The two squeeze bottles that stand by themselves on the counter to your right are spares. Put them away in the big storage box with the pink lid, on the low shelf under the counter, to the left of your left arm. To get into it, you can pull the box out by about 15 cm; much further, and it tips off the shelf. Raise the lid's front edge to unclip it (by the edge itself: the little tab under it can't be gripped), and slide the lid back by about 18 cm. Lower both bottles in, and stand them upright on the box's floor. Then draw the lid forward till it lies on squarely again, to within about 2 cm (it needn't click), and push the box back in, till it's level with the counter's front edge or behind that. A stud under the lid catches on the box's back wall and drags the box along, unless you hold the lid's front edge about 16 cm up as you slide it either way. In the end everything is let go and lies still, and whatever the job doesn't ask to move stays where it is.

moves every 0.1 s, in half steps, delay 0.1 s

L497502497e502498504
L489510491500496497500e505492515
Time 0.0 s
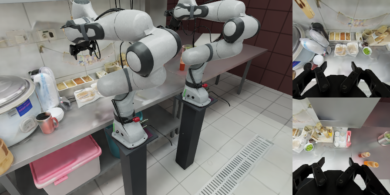C534 R541595617470587538577498564088e624552490 L402599503472589537577498563088e509551398

L476520479498492493500e509480532
L458534463496486489500e513468556
L441548449496482483500e511454579
L428562433497476479500e506442600
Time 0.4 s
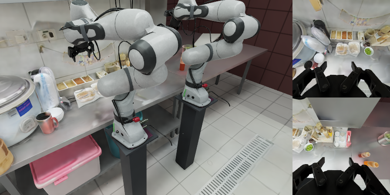C534 R541595617470587538577498564088e624552490 L399603499474590533573496568088e511548403

L419572417498472475500e496432618
L411580402501466474500e480426631
L409588385504462471500e460422638
L411596367506458471500e438422639
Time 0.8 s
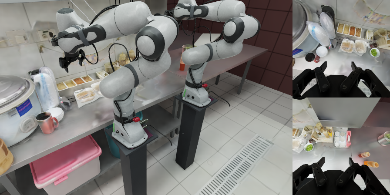C534 R541595617470587538577498564088e624552490 L388615484481594529560488579088e511540419

L417602351511454469500e413422634
L427606337513450469500e391426623
L439610323516448472500e369432606
L454612315519446474500e351442583
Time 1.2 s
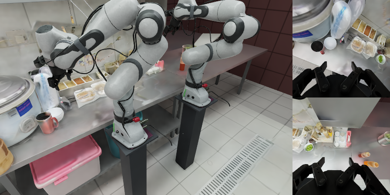C534 R541595617470587538577498564088e624552490 L379631459487594531534475590088e501531436

L471614311522442477500e340450557
L492616311524440478500e335462526
L509616315526440483500e335472498
L527616322526440485500e343484470
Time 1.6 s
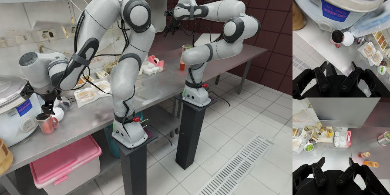C534 R541595617470587538577498564088e624552490 L380649430486591538501461592088e483525443

L542614332525442490500e354494448
L553608347524444494500e371502428
L560602364522446496500e392510417
L564594381520450499500e411516410
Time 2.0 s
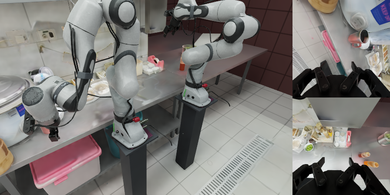C534 R541595617470587538577498564088e624552490 L390665406478587544471451582088e466524437

L564584399518454500500e430520410
L559574413514460502500e446522416
L550562430511466502500e461522426
L536546446509474502500e473518440
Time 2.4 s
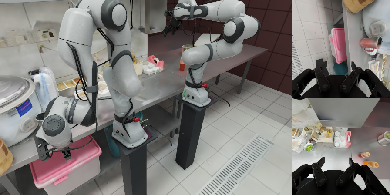C534 R541595617470587538577498564088e624552490 L402677393468583545453445568088e457526427

L520530462506482502500e484514457
L500516476502490504500e491508474
L489504485
L484500488
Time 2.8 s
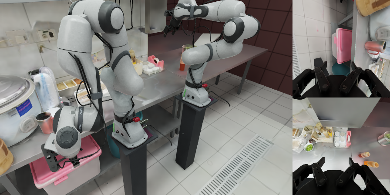C534 R541595617470587538577498564088e624552490 L407681390465582545447443563088e455528421

L485498490
L485498490
L488498490
L491500492
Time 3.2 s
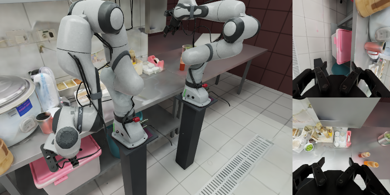C534 R541595617470587538577498564088e624552490 L405681389464582545448443563088e455528421

L495500493
L498502496
hold
hold
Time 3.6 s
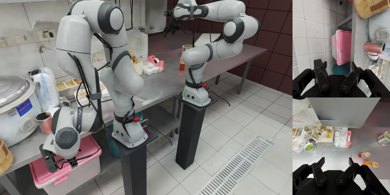C534 R541595617470587538577498564088e624552490 L405681388463582544448442563088e455528421

hold
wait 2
R517514517498488499500 L499528504506500502500
R534530537500478497500 L499558507512500508500
R543538548498470496500 L501576508515500510500
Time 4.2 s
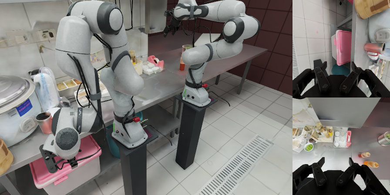C534 R542596618469588537576498565088e624551491 L404682388462581545449441563088e454529419

R550544559498466496500 L502594507519500511500
R550546562500462494500 L499602507522500514500
R546540561500464494500 L496594507521502515500
R547538565501462493500 L493594508522502517500
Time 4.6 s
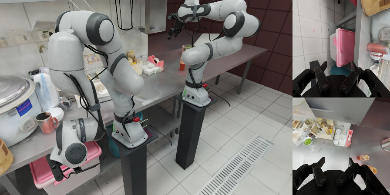C534 R550603624465589531565499576088e626548496 L406695390458576549451435559088e447536406

R549536569501460493500 L491594508524500518500
R547534567501462493500 L489586506524500518500
R548536570501462493500 L488590508524500518500
R551538573501462493500 L488592508524500518500
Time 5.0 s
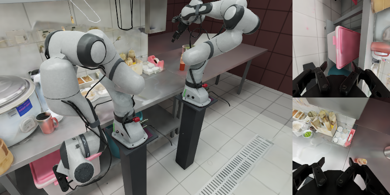C534 R558610633461589523548499588088e629543507 L406710391453567557457426552088e442551389

R549536569501464493500 L488586508523500520500
R552538571501464493495 L484588513523500520500
R556538572502462491495 L480588517524498521500
R555536568501462490500 L477582517523498520500
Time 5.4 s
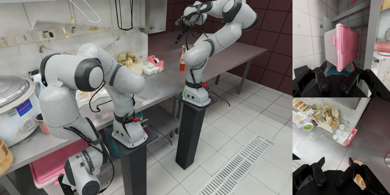C534 R564616640459590517534498594085e629539517 L405721393449559562462419545088e441565378

R557538568501462490500 L471580525526498519491
R559540567498460490500 L465580528527500521491
R557538563498462490500 L465572528524500521493
R559538564498460490500 L463572534526502522492
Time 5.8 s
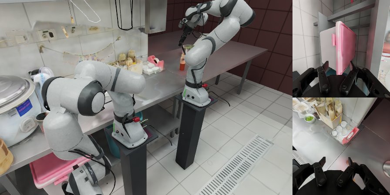C534 R572622649459591510517497598083e629536529 L400733397443547567469412536079e441583370

R560538565498460490500 L460570540527502521491
R555534561497462492500 L463562540526502519494
R557534563497462492500 L463564542527504521492
R553530561495462493500 L465560544526506519491
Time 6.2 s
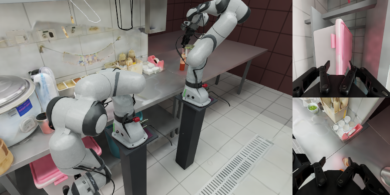C534 R581630658462592502497497600083e627534544 L392745403437533571479405525069e442603367

R548526557497464495500 L470556540524506518493
R535514546498474496500 L482542530519506514500
R530508539497476497495 L497522516515506507500
R526506531497478497495 L508506507510506504500
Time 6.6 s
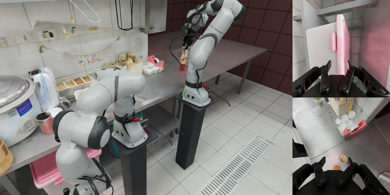C534 R587636665465594496483498598082e625534555 L386753409435522572486403518062e442617367

R526506528498480499500 L514494499509508502500
R525506527498482499500 L516486500507508501500
R524504521498484499500 L517486502508508499500
R521504518498486499500 L519486506508508499500
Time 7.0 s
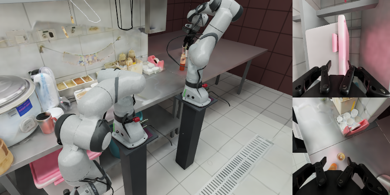C534 R590638669466594493476499597078e624535560 L386753408435521573488402517062e443620367

R517504517497486500500 L516490506507506498500
R515504516499486502500 L513494503504504498500
R514504517497486503500 L509498502
R511504515497488503500 L507500501
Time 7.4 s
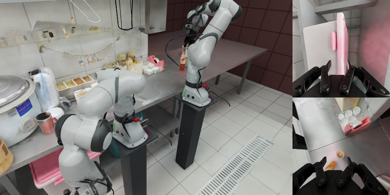C534 R593639670469595491471499596078e625536563 L388752409436519575488402514062e443620367

R506502511499492504500
R503500508499494504500
R502498507499494504500
R502496507499494504500
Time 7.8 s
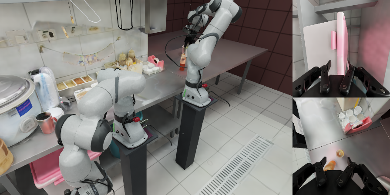C534 R593639671468594491470499595078e626538564 L388752409437519575488402514062e443620367

R502496507499494504500
R500498506
R502498504
hold
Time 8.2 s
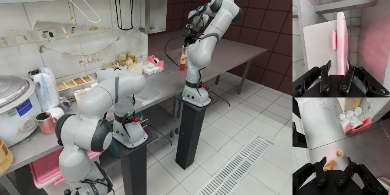C534 R593639672467594489468499595078e627539565 L388752409437519575488402514062e443620367

hold
hold
hold
hold
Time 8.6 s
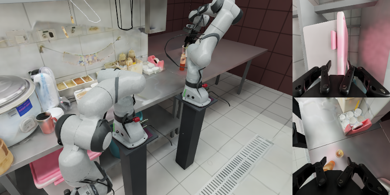C534 R593639672466593489467499595078e629540566 L388752409437519575488402514062e443620367

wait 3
R494528500 L487502515502500501500
R486558501 L474506533505500504500
R485556503 L474506533
R475574507 L466510542506498505500
R470584511 L461514545506498505500
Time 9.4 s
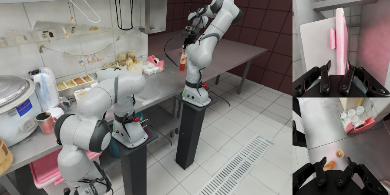C534 R593645671468594487465501594078e629541568 L386752413438517577489401513062e441621368

R475570510502506501500 L464512532505496504500
R474562506503506503500 L466512527502494504500
R475552505503506503500 L469512518500494503500
R480540504503508503500 L469512518499494502500
